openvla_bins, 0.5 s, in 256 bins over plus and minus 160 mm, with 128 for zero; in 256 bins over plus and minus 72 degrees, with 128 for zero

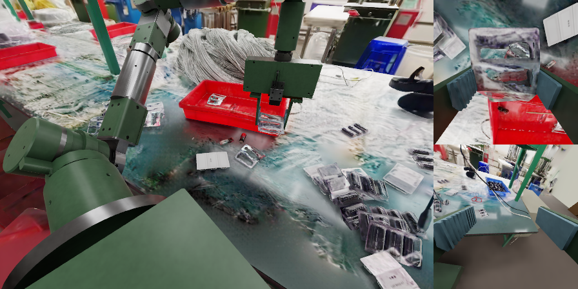R 446 255 -171, 72 -11 69, 69 22 -69, 86. L 142 -61 492, 0 81 59, -95 -18 24, 62. Base. Head 49 41. Camera 399, 0 -75 -66

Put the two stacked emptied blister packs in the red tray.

128 128 128 128 128 128 254 131 44 239 131 52 68 65 128 128 128 128 128
